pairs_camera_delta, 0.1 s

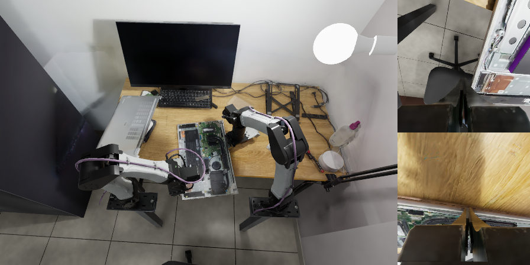R 154 75 1036, 7 53 85, 38 77 -51, 0. L -87 273 939, -1 36 93, 97 -23 10, 0. Camera 945, 1 -51 -86

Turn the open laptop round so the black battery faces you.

R: position x=-16 y=-6 z=+4 rotation rx=+0.6 ry=-2.8 rz=+2.2 | L: position x=+23 y=-14 z=-5 rotation rx=+2.3 ry=+3.3 rz=-3.8
